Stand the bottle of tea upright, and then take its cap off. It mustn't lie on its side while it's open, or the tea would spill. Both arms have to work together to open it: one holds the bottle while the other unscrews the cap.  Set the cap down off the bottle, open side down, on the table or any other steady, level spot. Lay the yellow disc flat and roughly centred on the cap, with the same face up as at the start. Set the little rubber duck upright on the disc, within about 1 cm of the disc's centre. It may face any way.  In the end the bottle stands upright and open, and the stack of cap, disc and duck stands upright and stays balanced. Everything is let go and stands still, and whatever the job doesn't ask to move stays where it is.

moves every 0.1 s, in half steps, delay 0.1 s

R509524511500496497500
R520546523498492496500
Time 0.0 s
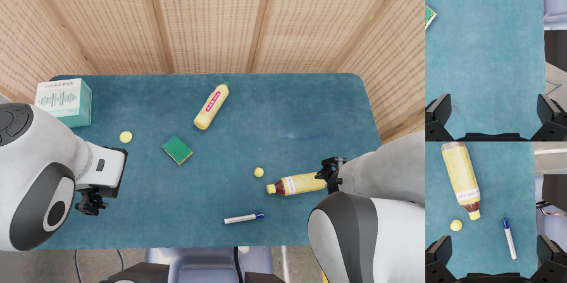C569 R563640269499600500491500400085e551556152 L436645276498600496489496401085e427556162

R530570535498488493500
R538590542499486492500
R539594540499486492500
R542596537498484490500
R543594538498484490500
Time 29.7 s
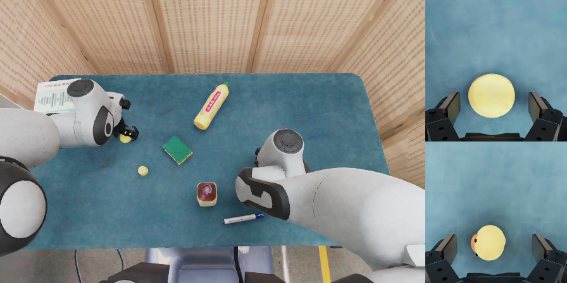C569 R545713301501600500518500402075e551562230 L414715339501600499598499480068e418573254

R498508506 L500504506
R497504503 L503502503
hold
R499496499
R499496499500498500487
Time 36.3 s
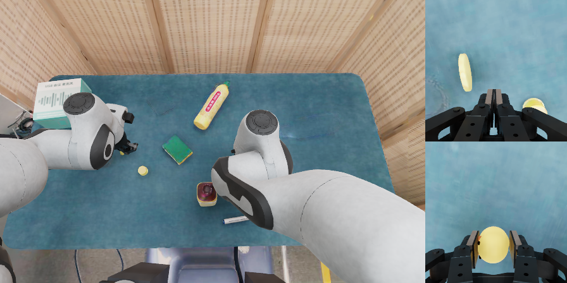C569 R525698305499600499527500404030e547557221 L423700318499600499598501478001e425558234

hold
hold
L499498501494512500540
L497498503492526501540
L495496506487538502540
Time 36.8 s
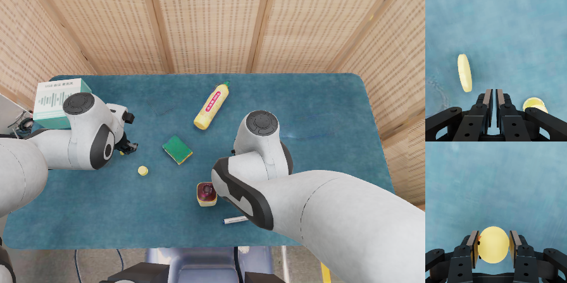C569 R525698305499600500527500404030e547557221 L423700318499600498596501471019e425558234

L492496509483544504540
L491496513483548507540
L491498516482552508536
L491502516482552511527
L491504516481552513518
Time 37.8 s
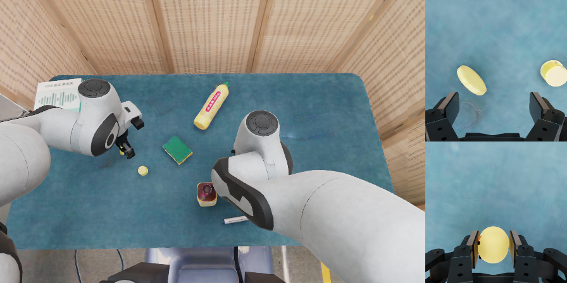C569 R525698305499600500527500404030e547557221 L420698320485598489562501422070e425559237

L491502519487552518500
L490500520488552519500
L488500519488552519500
L488500519490552520500
L487498518491552522500
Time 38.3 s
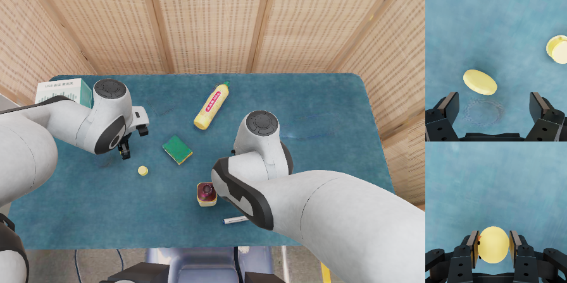C569 R525698305499600500527500404030e547557221 L419698322472596492529501404070e426560238

L487498518493550520500
L487498518494550522500
L487500515496550520500
L488500513497548519500
L492502509499534513500
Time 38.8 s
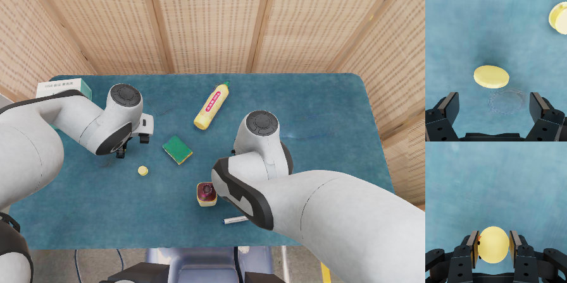C569 R525698305499600500527500404030e547557221 L418697324461592500499500400070e427560238

L492502506501520508500
L493500505502510507500
L493500505502506504500
L493498505502504504500
L496498504
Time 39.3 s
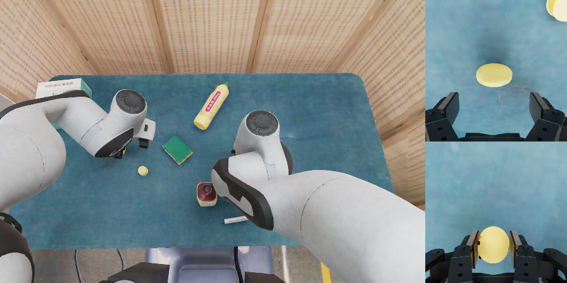C569 R525698305499600500527500404030e547557221 L417697324459591503492499400070e427560238

hold
hold
hold
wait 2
L497504500501498487500
L496506502500498473500
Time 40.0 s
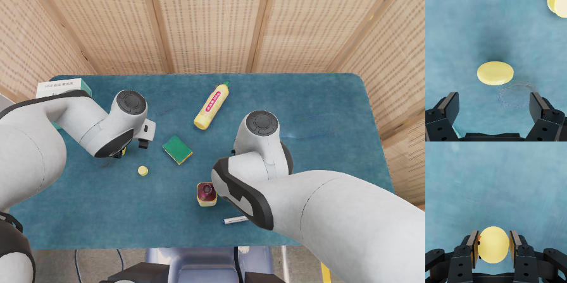C569 R525698305499600500527500404030e547557221 L417697325459591503491500400070e426560238

L493510499497498458500
L487510494494498449500
L485510492495500445500
L491510492495502445500
L498512493497502444500
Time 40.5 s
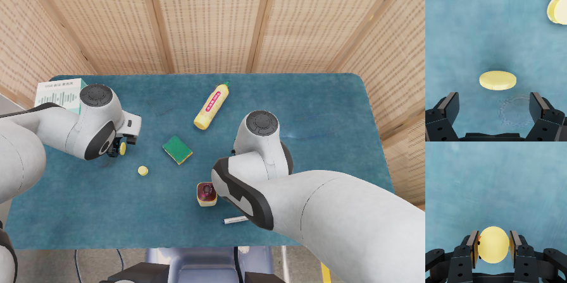C569 R525698305499600500527500404030e547557221 L415699325486599501494500400070e421560237

L504514496497502444500
L507518501498504442500
L509520502498504442500
L510522506496504441500
L512520511495504439500
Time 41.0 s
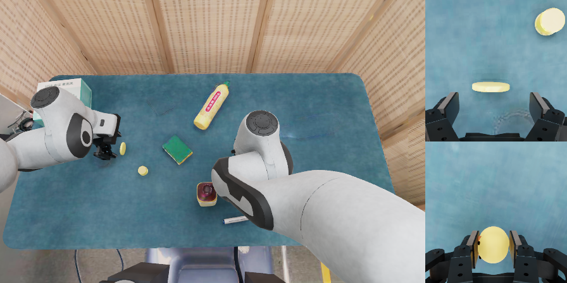C569 R525698305499600500527500404030e547557221 L413701322518598499494500400070e411562237

L515516516495504437500
L517514520496504435500
L517512523499502435500
L517510526500502433500
L519508527502500432500
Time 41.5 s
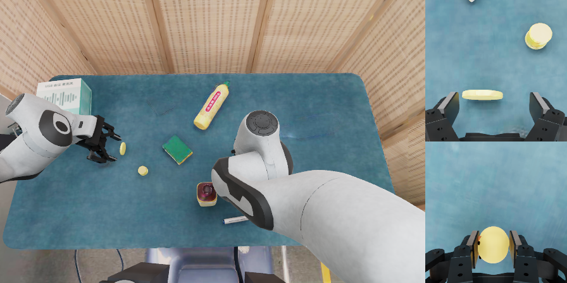C569 R525698305499600500527500404030e547557221 L413705321549587494493497400070e398569239

L517506529502500432500
L518504532503500430500
L516502533504500432500
L515506535507498444500
L512508535507498458500
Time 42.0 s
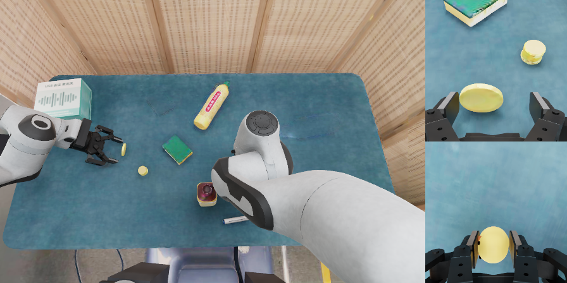C569 R525698305499600500527500404030e547557221 L414709320575565492493496400070e383581243

L512506535507498468500
L513496533508498475500
L512492529507500480500
L509492526509500484500
L506494524508500485500
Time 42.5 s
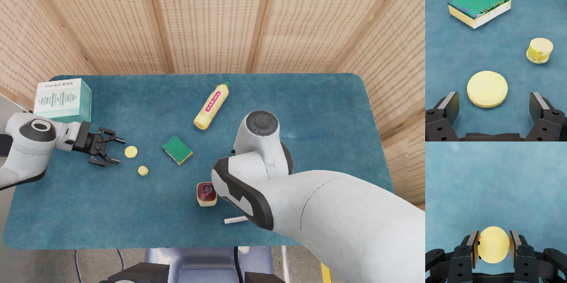C569 R525698305499600500527500404030e547557221 L415713322579560492493496400070e378588244

L507494522508500485500
L506492521506500487500
L506488521508500488500
L504486520508500488500
L504484520506500490500
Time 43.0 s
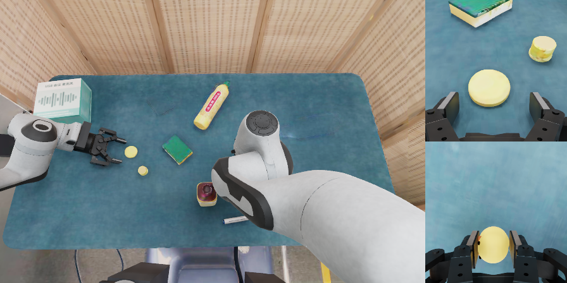C569 R525698305499600500527500404030e547557221 L415714322580559492493497400070e378590245

L504484520506500490500
L504486517506498490500
L504488514505498491500
L502492507502498494500
L500496503
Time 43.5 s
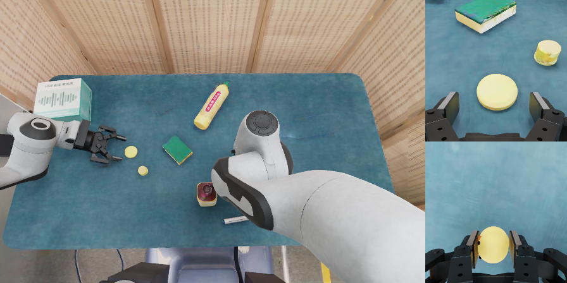C569 R525698305499600500527500404030e547557221 L415712325582556494493500400070e377591245

hold
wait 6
L500492497501500508500
L500482497501500517500
L500478497502500531500
L498474493501500547500
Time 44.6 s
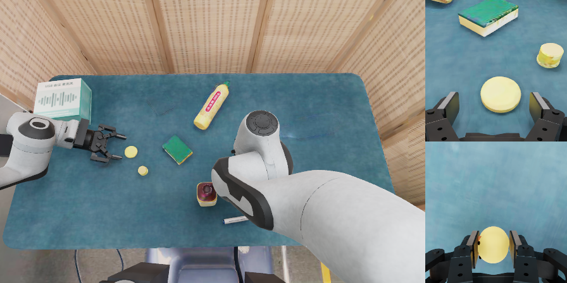C569 R525698305499600500527500404030e547557221 L416711326582558495493502400070e378589244

L501476487501500557500
L503476481498500562500
L504478477498500565500
L503480473500500567500
L501482472500500567500
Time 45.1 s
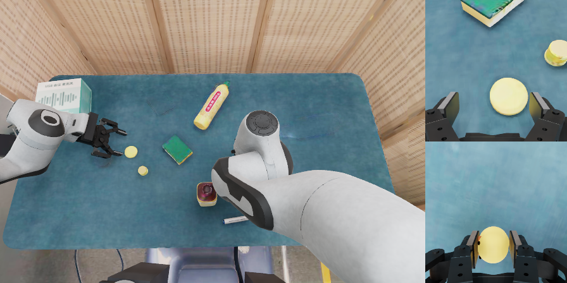C569 R525698305499600500527500404030e547557221 L418707328562579497493502400070e390577243

L500484470501498565500
L498486472502498564500
L498486475504498562500
L496488478503498548500
L497488482504496546500
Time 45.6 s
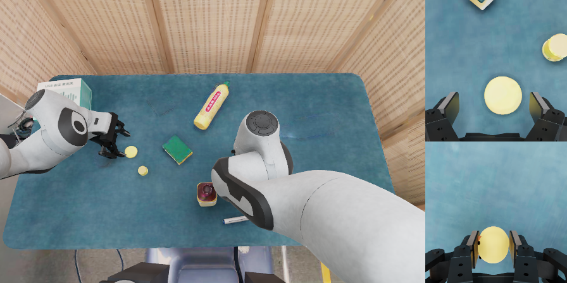C569 R525698305499600500527500404030e547557221 L421706325531595496491499400070e405567242

L496488483506496548500
L493490486507496541500
L501486487507498541500
L503484487507498544500
L501484490506496535500
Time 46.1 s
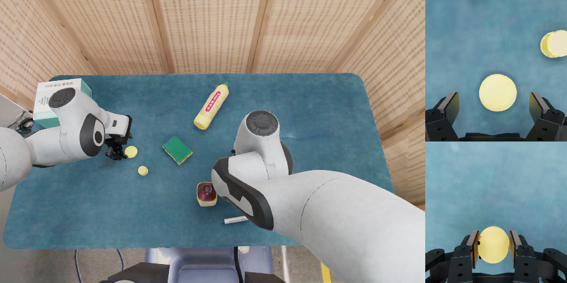C569 R525698305499600500527500404030e547557221 L421706324508600496491497400070e414564241

L502484494509496524500
L498484496508496512500
L490486494508498509500
L488488495507498507500
L491488495507498507500
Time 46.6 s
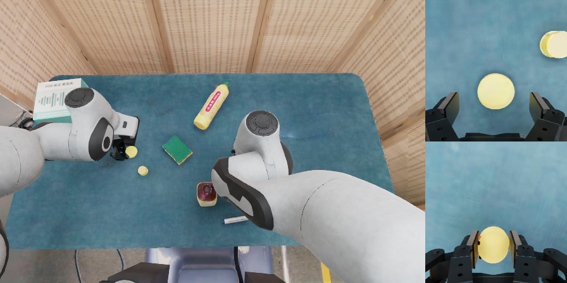C569 R525698305499600500527500404030e547557221 L422706324502600498492498400070e418563241

L497490495506498505500
L502492494
L503494497
hold
hold
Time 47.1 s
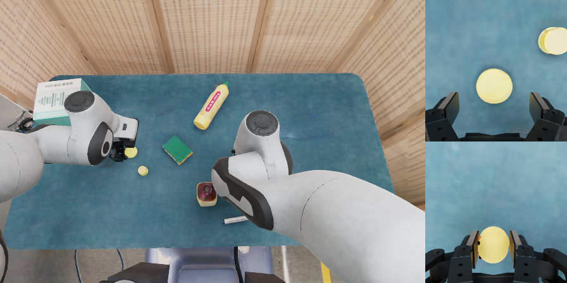C569 R525698305499600500527500404030e547557221 L422704323500600500493500400070e419561239

L499504501
L499504501
L500504503
L500504503
L500504503
L500504503
L500504503
L500504503
L500504503
L500504503
L502504504
L502502504
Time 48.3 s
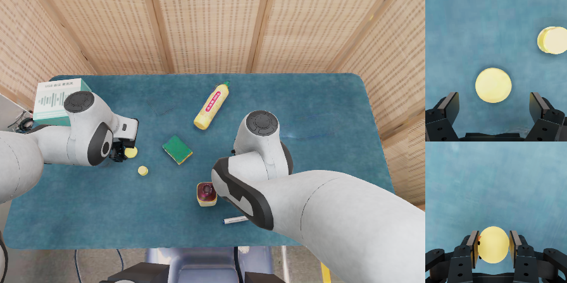C569 R525698305499600500527500404030e547557221 L421704322500600500493500400070e419561239

L500500506
L500500506
L500498506
hold
hold
hold
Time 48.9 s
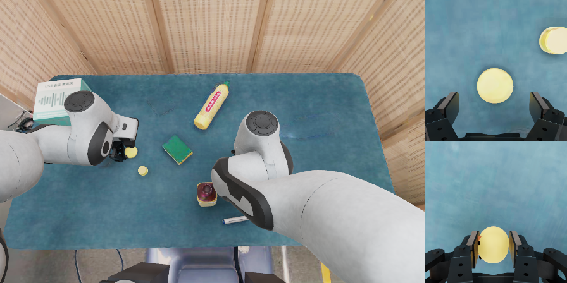C569 R525698305499600500527500404030e547557221 L421704323500600501493501400070e419562240

hold
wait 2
L500524497
L499548499
L499560499
L497562503
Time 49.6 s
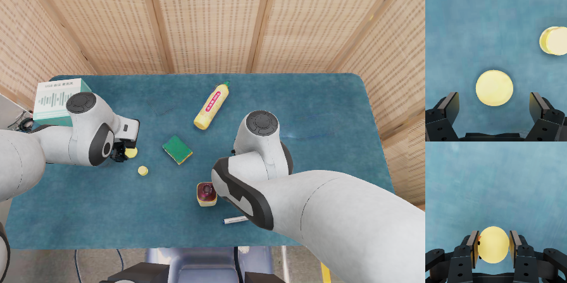C569 R525698305499600500527500404030e547557221 L422708323500600500492500400070e418563242

L496554504
L498542506
L499526507
L501512508
L499502507
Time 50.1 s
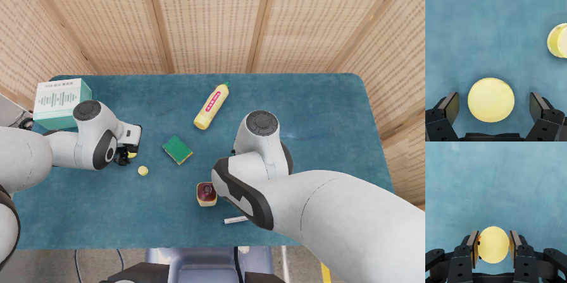C569 R525698305499600500527500404030e547557221 L421716322501600499492499400070e416567247

L499498507
L499498504
hold
L499500501500498503490
L500500500501500501490
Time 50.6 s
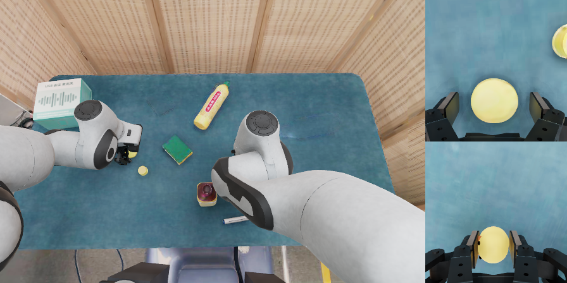C569 R525698305499600500527500404030e547557221 L421716323500600500493500400063e417568247

L500498500500500500493
hold
hold
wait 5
L499498499500500500460
L499498499500500500460
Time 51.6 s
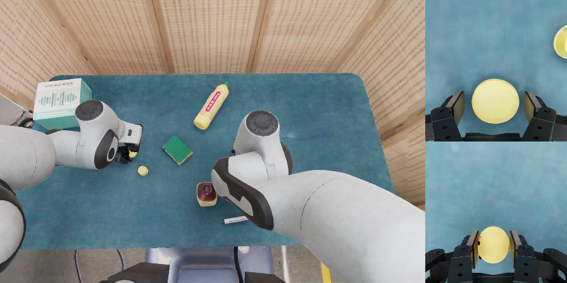C569 R525698305499600500527500404030e547557221 L421716323500600500493500400051e417568247

L499498499500500500460
L500500497500500500460
L500500497500500500460
L500500497500500500460
hold
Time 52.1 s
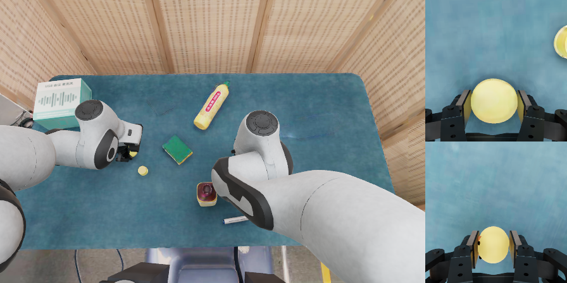C569 R525698305499600500527500404030e547557221 L421716323500600500493500400045e417567246

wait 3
L500478497
L500454497
L503428484
L511408470
L513408461
L518426441
L520446432
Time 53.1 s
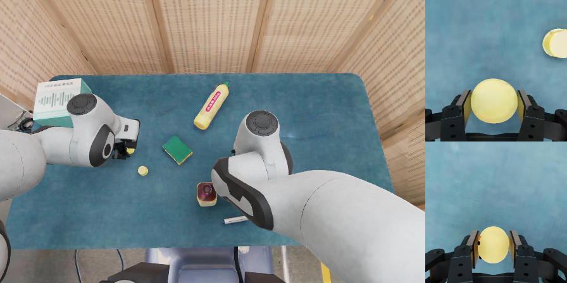C569 R525698305499600500527500404030e547557221 L422704322500600501494501400045e419561239

L520466427
L517476432
L515480444
L509484463
L508490470
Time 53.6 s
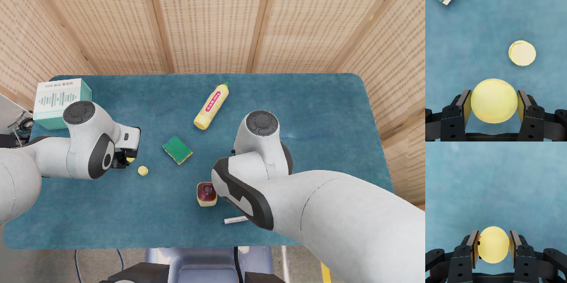C569 R525698305499600500527500404030e547557221 L425700312500600500494500400045e423556230

L507496477
L509500478
L509502478
L510504480
L512502481
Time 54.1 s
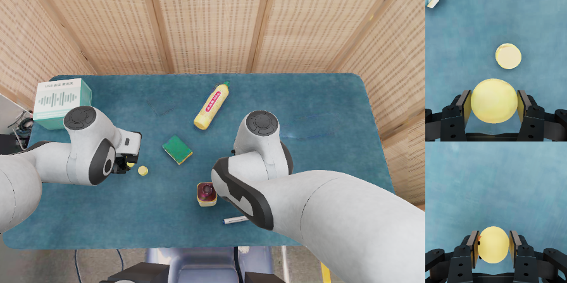C569 R525698305499600500527500404030e547557221 L426701308499600499494499400045e424555228

L509500487
L507496493
L505494497
L506494500
L506494500
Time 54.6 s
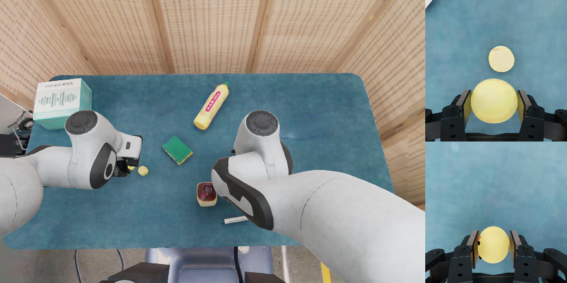C569 R525698305499600500527500404030e547557221 L427701307499600499494499400045e424555228

L506494500
L504494498
L501496499
hold
hold
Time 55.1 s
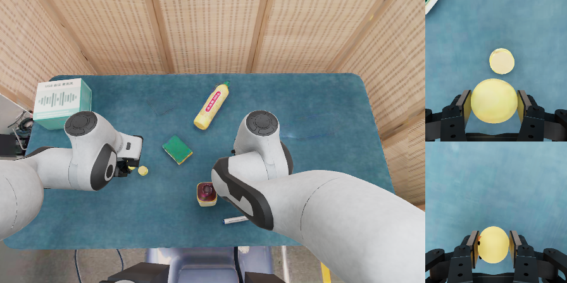C569 R525698305499600500527500404030e547557221 L427700307500600500493500400045e425554227

hold
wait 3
L518514495
L533526489
L547540486
L556550482
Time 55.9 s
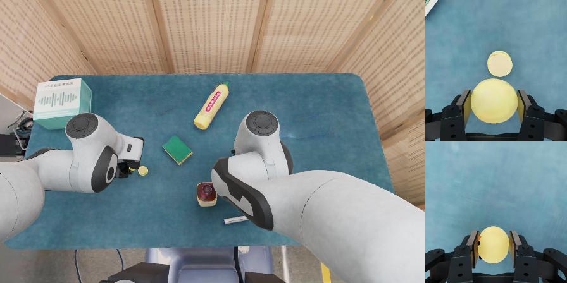C569 R525698305499600500527500404030e547557221 L430702305500600501491501400045e425555228

L546552490
L534550495
L517538502
L506528505
L502520507
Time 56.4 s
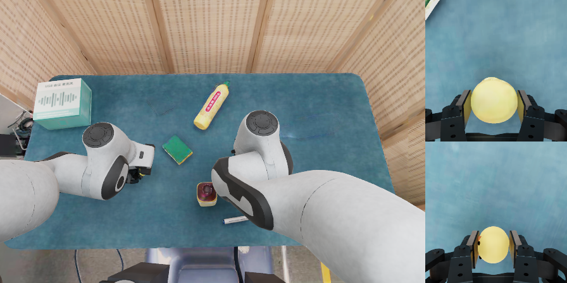C569 R525698305499600500527500404030e547557221 L435708303501600501491501400045e425556231

L501514508
L503512508
L503512508
L503510508
L503508508
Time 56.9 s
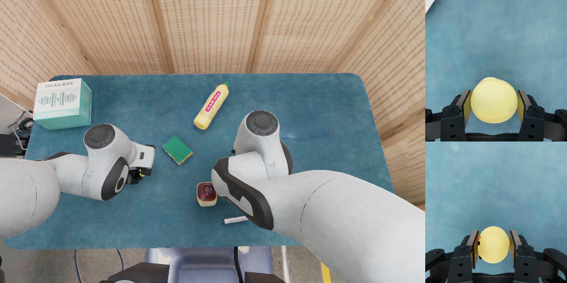C569 R525698305499600500527500404030e547557221 L435709303500600501492501400045e424557233

L501506508
L500502506
L500504503
L500506500
R476500506500496500490 L499506499500500500521
